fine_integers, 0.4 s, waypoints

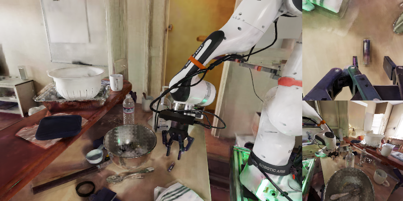R 337 74 50, -1 45 -90, 99 -11 -6, 47. Camera 211 644 528, 35 -86 -38, -92 -39 3
33693,7424,4961,-20737,-18205,-4213,4691

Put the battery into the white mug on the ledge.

33417,8299,1799,-20872,-17988,-4220,4624
